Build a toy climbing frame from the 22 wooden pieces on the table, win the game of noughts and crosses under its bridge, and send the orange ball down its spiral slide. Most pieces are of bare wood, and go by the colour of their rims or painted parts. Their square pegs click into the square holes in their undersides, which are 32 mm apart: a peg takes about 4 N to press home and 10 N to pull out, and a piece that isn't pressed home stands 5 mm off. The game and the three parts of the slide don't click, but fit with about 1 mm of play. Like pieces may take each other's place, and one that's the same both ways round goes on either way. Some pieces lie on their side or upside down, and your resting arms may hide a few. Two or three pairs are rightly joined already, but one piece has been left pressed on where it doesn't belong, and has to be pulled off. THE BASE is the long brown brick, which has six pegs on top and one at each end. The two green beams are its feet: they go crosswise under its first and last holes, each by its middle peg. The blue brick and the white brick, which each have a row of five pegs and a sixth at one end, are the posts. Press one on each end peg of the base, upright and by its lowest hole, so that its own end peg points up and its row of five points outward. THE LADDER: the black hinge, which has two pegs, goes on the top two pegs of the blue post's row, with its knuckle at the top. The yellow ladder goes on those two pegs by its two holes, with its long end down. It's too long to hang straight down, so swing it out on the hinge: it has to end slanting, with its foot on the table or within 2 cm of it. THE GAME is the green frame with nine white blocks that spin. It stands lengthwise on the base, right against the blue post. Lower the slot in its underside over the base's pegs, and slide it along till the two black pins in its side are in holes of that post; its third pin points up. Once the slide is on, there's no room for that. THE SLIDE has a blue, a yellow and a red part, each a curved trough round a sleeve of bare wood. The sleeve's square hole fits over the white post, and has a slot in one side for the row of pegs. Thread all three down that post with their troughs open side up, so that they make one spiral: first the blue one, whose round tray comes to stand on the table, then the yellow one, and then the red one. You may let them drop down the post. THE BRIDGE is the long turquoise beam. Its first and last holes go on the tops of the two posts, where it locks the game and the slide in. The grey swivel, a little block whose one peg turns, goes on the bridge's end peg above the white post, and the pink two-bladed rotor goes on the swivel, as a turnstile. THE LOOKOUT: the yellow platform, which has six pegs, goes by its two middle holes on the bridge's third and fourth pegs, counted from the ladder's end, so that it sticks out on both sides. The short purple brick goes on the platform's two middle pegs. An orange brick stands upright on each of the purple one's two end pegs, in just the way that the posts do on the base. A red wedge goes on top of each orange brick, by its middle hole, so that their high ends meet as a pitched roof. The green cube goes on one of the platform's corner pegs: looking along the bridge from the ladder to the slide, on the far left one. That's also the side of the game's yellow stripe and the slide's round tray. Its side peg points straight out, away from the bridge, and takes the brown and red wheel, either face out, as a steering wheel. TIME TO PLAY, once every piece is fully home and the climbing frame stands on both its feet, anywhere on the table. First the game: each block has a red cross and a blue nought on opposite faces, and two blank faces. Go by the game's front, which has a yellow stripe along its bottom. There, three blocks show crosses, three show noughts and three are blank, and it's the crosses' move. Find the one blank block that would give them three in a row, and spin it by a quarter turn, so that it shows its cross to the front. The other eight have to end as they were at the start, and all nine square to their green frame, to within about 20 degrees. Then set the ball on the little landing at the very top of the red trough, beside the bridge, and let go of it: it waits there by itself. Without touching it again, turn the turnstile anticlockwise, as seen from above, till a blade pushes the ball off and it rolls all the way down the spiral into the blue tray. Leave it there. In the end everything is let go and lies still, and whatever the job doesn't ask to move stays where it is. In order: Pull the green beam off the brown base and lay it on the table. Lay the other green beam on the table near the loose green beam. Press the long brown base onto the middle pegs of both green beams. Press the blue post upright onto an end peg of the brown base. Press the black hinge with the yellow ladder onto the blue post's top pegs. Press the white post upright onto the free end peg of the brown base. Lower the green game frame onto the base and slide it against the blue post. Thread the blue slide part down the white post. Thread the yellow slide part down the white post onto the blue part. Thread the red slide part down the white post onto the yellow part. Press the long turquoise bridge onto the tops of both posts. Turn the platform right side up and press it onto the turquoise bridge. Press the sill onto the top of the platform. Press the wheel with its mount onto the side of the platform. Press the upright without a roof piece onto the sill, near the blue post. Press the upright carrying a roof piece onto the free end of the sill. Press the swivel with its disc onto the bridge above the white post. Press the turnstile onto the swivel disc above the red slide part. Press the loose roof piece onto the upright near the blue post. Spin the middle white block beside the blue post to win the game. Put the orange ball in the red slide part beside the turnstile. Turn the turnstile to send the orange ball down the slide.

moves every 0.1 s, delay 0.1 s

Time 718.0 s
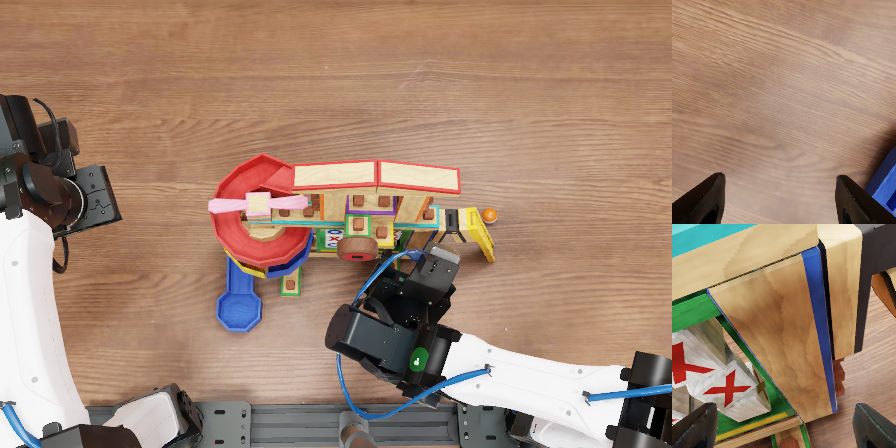C572 R525699302513551585593523472065 L418674311491595529595499532053

R502502500
hold
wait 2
R500500501
hold
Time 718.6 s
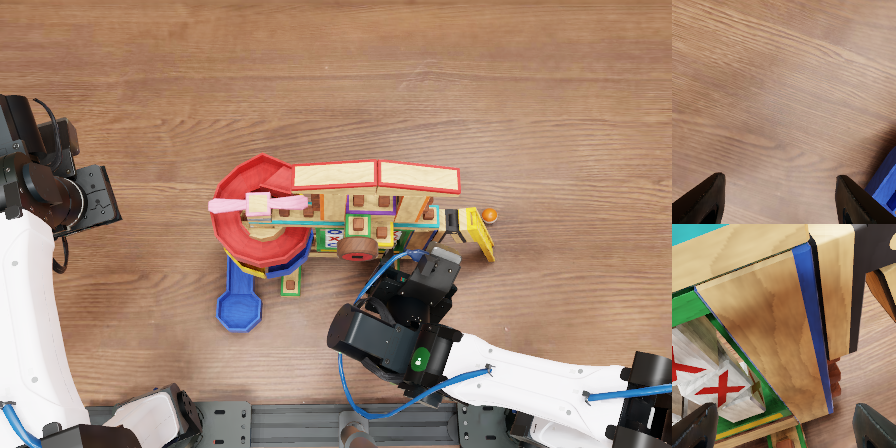C572 R526699302513551585593522472065 L418674311491595529595499532053

hold
hold
R500500501
hold
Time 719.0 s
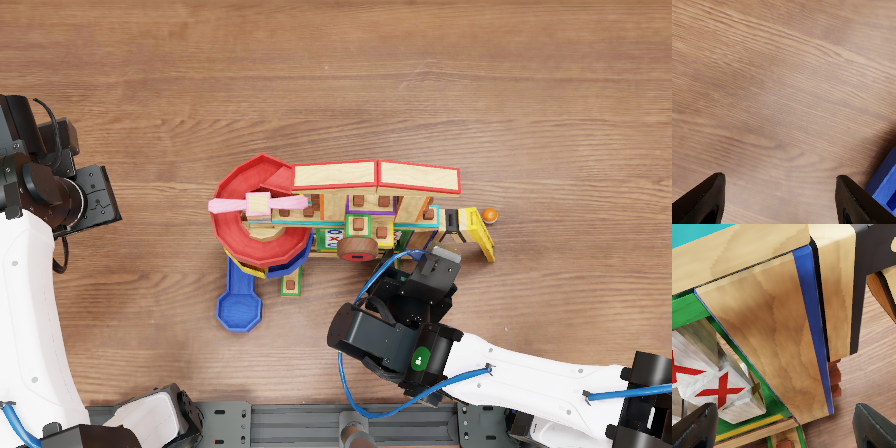C572 R526699302513551585593522472065 L418674311491595529595499532053

hold
hold
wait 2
R500500501
hold
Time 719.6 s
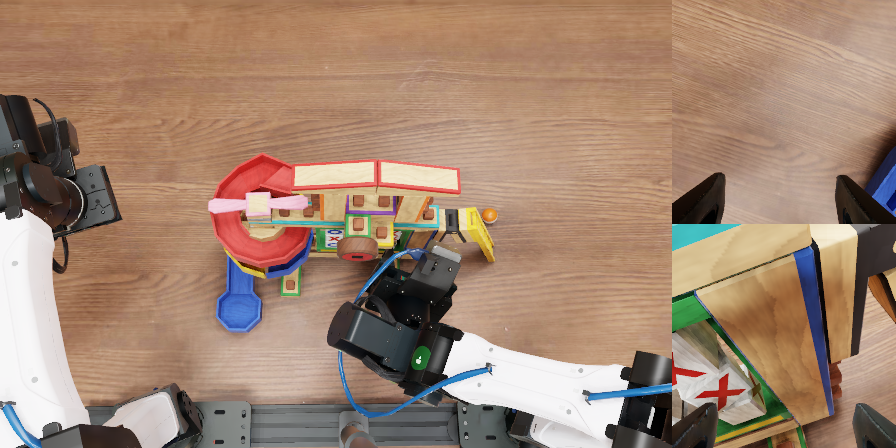C572 R526699303513551585593522472065 L418674311491595529595499532053

hold
R499500500
R499500501
hold
hold
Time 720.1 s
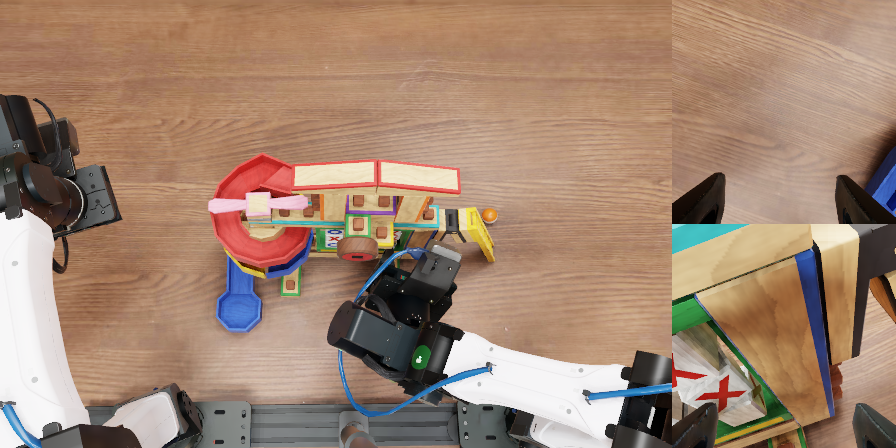C572 R526699303513551585593522472065 L418674311491595529595499532053

R498500500
R498500500
R498500501
R497500501
R497500501
R496499501
R496498501
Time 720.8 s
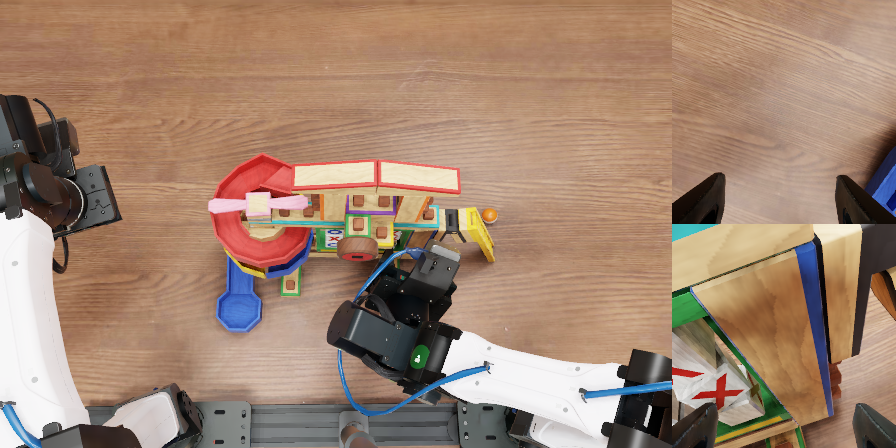C572 R526700303514551585594521472065 L418674311491595529595499532053

R495497501
R495497502
R494497502
R494496502
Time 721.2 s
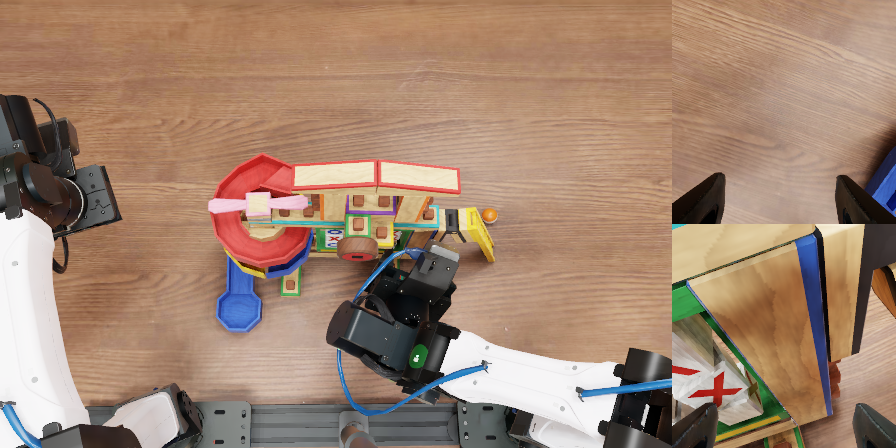C572 R526700303514552584594520472065 L418674311491595529595499532053

R494496502
R494495502
R494496502
R495497502
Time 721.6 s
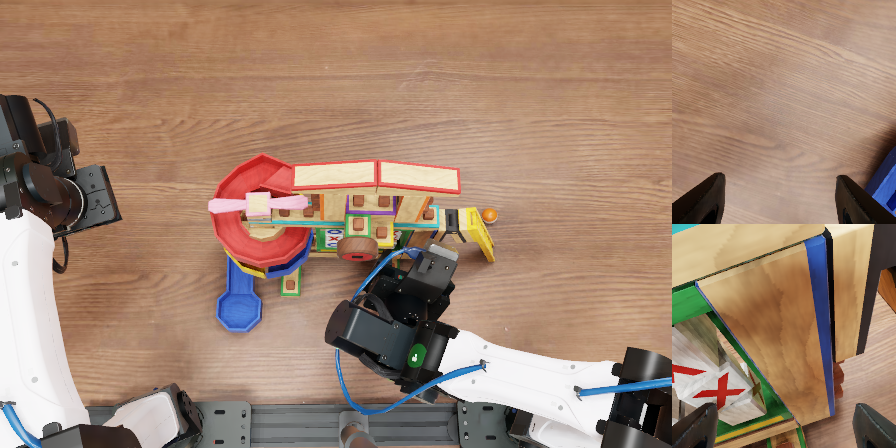C572 R526700303514552584594520472065 L418674311491595529595499532053

R496497501
R497497501
R499498501
hold
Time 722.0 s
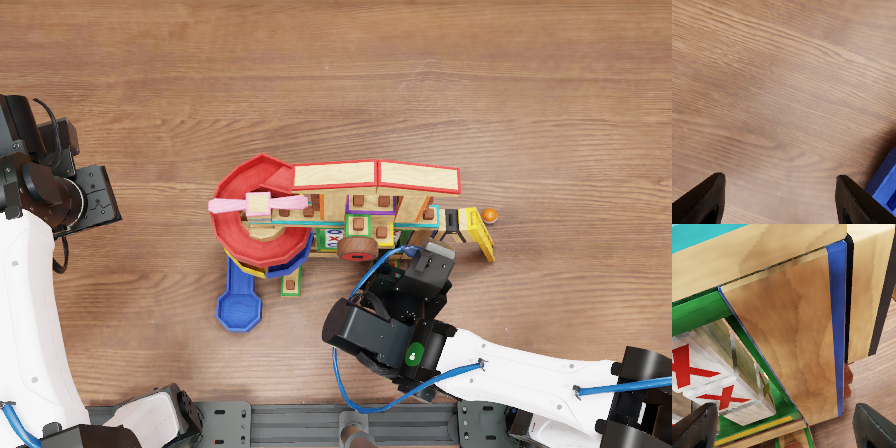C572 R524699303513552585594522472065 L418674311491595529595499532053

hold
hold
hold
R501500500
R501500499
hold
hold
hold
R501500499
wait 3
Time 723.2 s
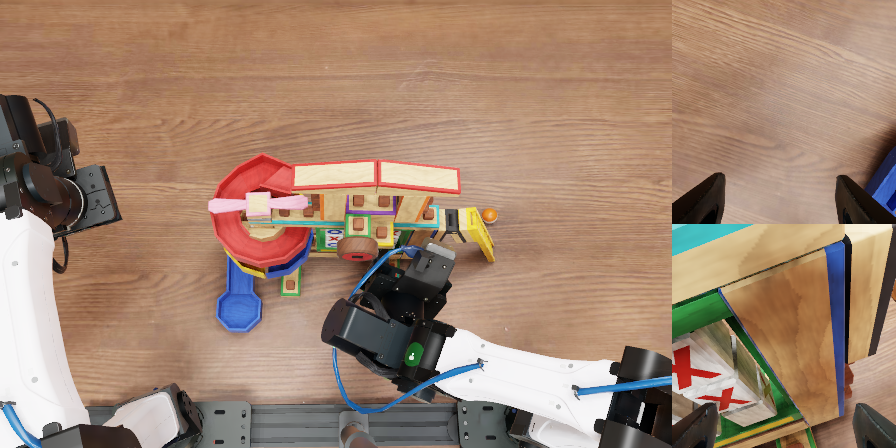C572 R524699303513551585593522472065 L418674311491595529595499532053

R500500499
hold
R499500498
R499500498
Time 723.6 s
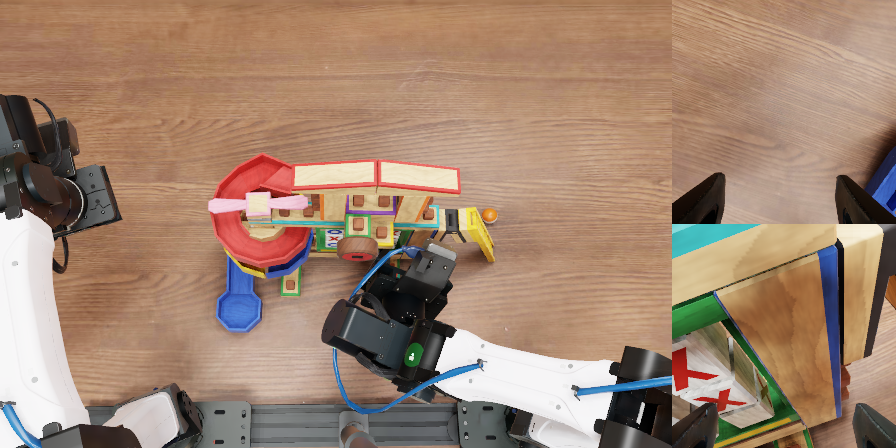C572 R525699303514551585593522471065 L418674311491595529595499532053

R498500498
R498500499
R498500499
R498500499
R498500496
R498501494
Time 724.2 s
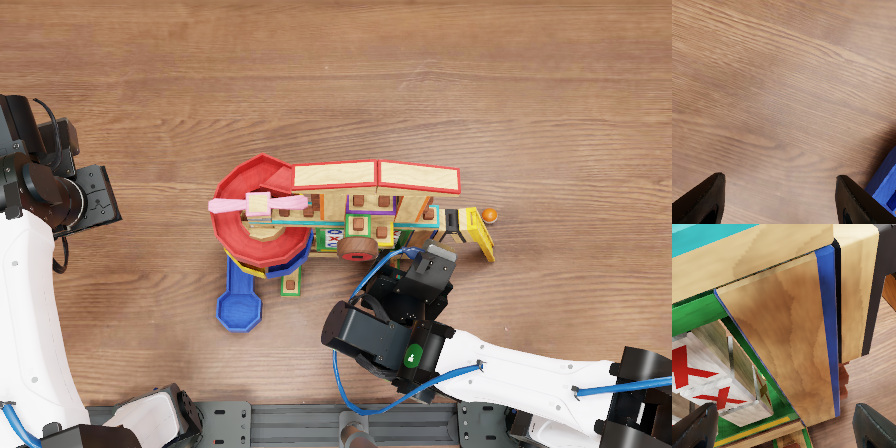C572 R525699303514551585593521471065 L418674311491595529595499532053

R498501490
R499500489
R499499490
R499499494501501503500
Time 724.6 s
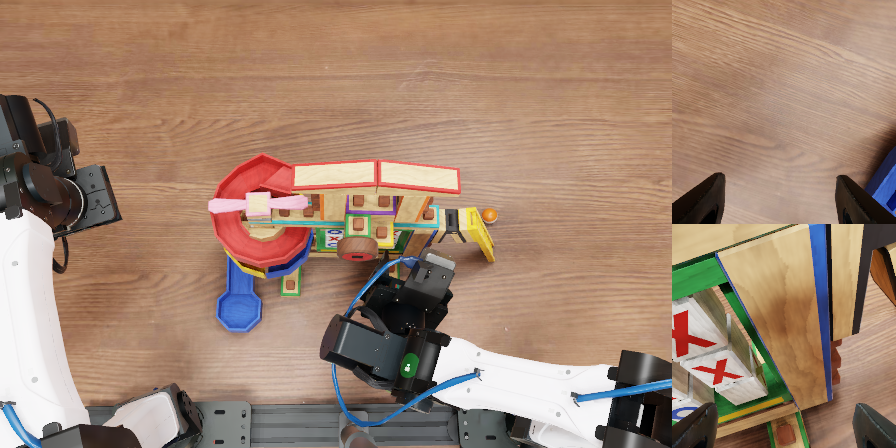C572 R525700299514552584594519473065 L418674311491595529595499532053

R499498495502501503500
R499499494
R500499492
R499499492
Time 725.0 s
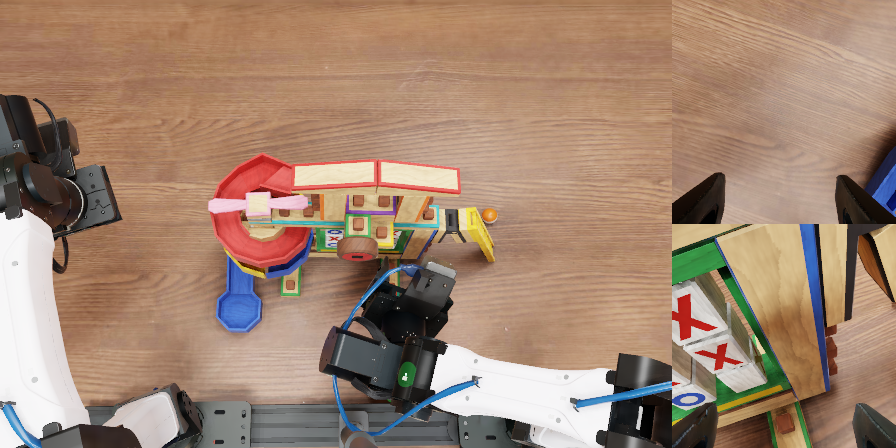C572 R524699297513551585594521473065 L418674311491595529595499532053

R499499495
R499500498
hold
hold
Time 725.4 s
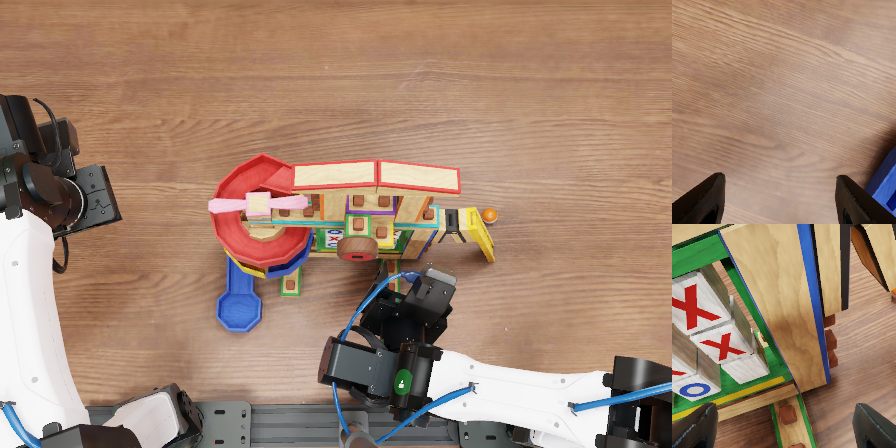C572 R524699295513551585593523472065 L418674311491595529595499532053

hold
hold
R511493502493503504500
R522486504487506509500
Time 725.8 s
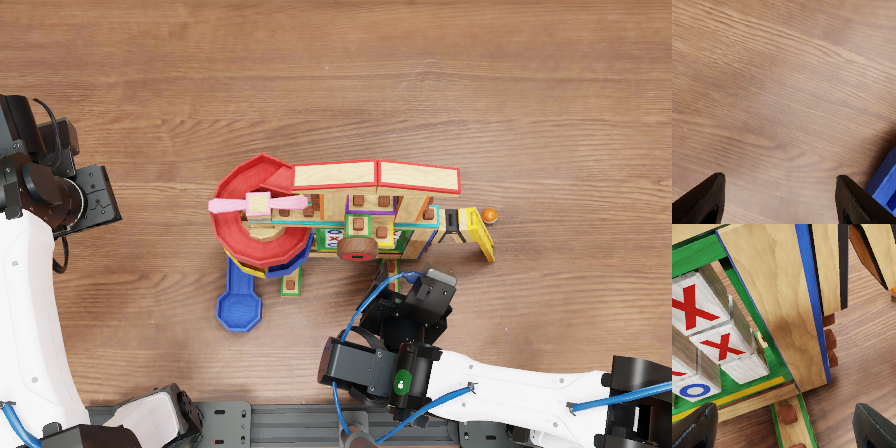C572 R524699295514551585593522472065 L418674311491595529595499532053

R527482502483508516500
R527483498481507518500
R526488492479504517500
R524488489480503518500
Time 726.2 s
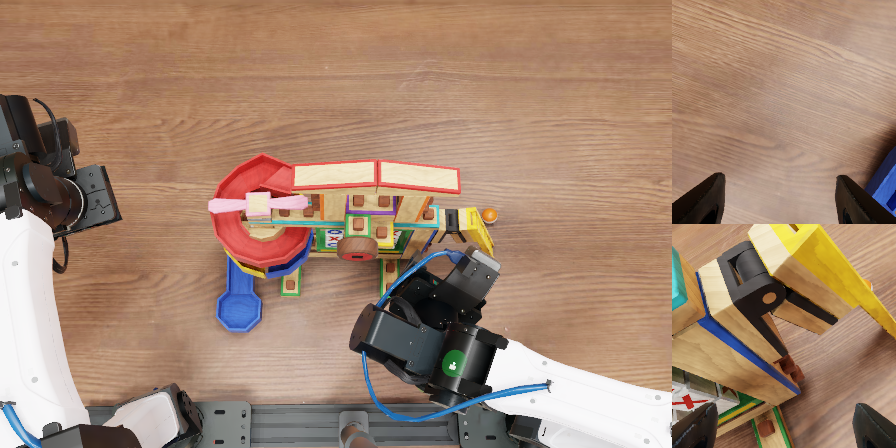C572 R536692296516564575586529457065 L418674311491595529595499532053

R519479494482502520500
R516471499484503520500
R513464509485502518500
R511463516486501515500
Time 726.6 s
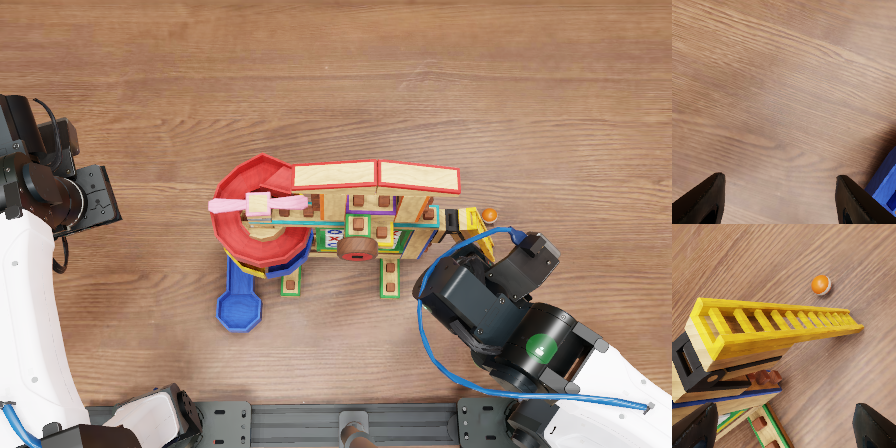C572 R545684296511576564575536444065 L418674311491595529595499532053

R511464526488497510485
R511467533490494507485
R510485535488488502492
R509499535487484499500
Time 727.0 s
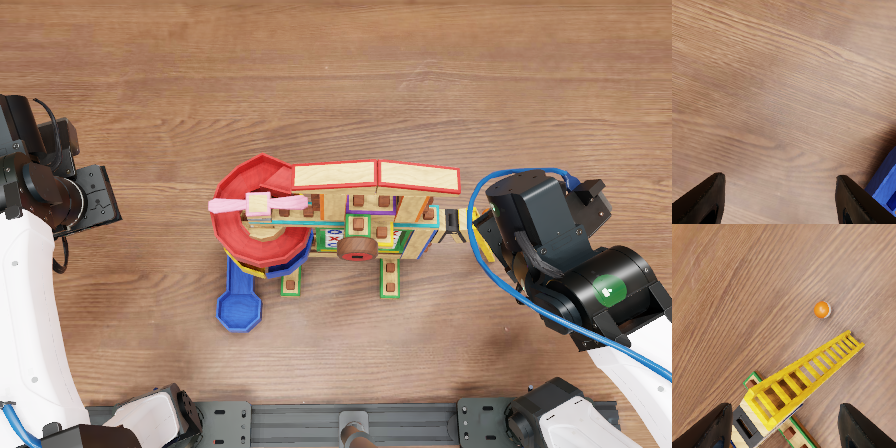C572 R554670307508584553564537432051 L418674311491595529595499532053

R505506527488483499500
R503514525488481498500
R503520526488480498500
R502518520491483499500
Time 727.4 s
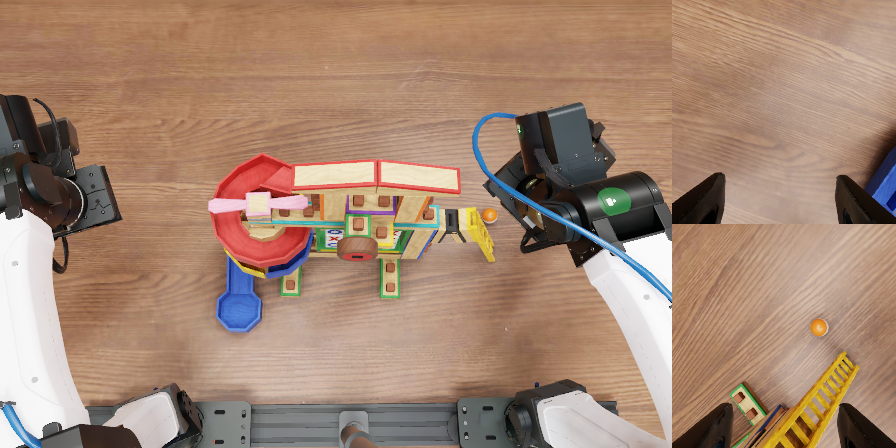C572 R558673318507591541572524434051 L418674311491595529595499532053

R501523516490482499500
R501526516490481499500
R500521514492484500500
R501526511491483501500
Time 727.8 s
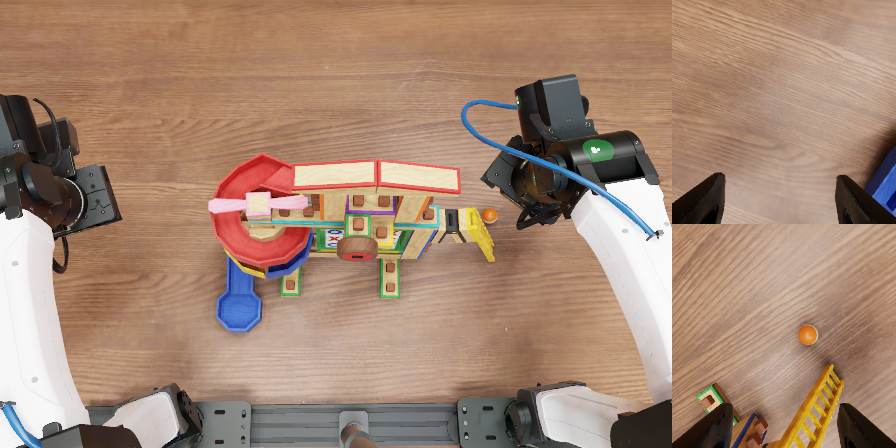C572 R560682322506596528581511443051 L418674311491595529595499532053

R502528511490482502500
R501523510492485502500
R501528508490484503500
R502528508491483504500
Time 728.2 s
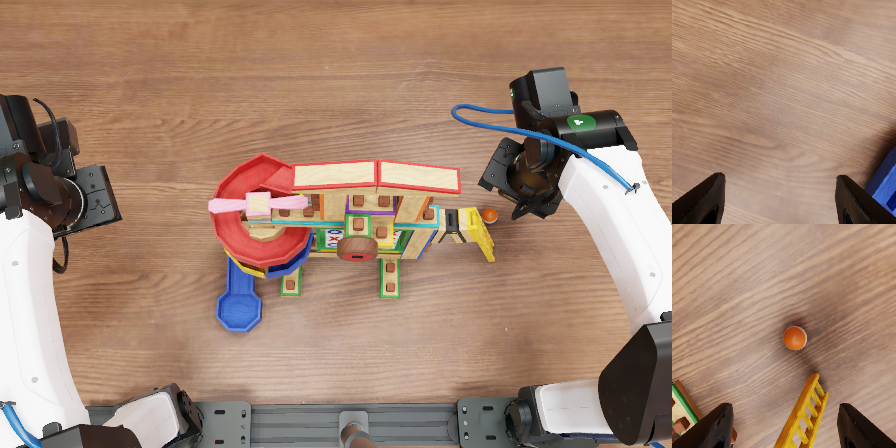C572 R562691324506599516588503453051 L418674311491595529595499532053

R502525507492486504500
R501525504492486505500
R500521504493487506500
R500521503494488506500
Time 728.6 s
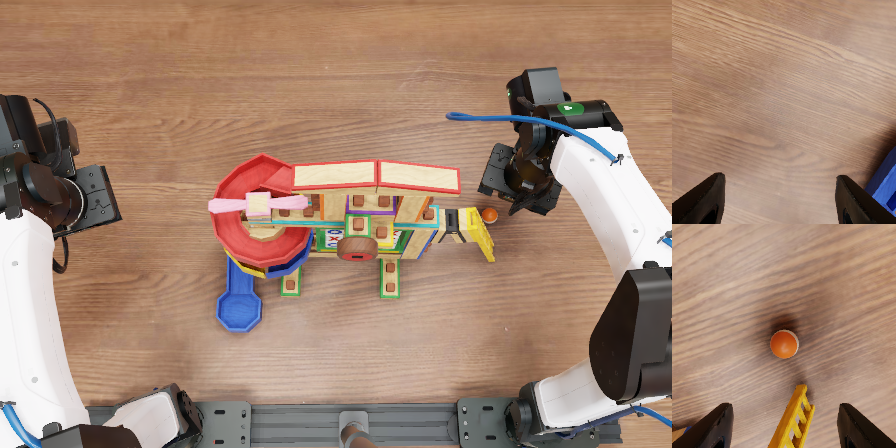C572 R564700325505600505593497464051 L418674311491595529595499532053

R499520502494489505500
R498512503497492505500
R498510503499495505500
R498508503501497505500
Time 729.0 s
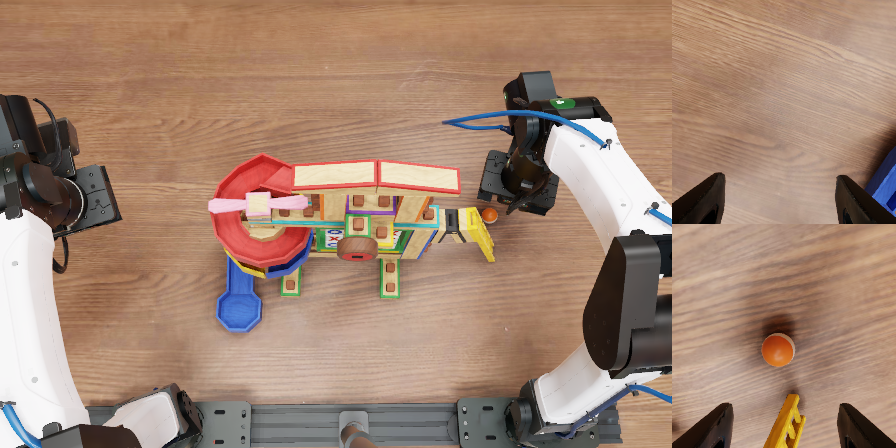C572 R564706325504600498596495472051 L418674311491595529595499532053

R497510502500498505500
R497513498499498505500
R497515496498499504500
R497516494497499504500
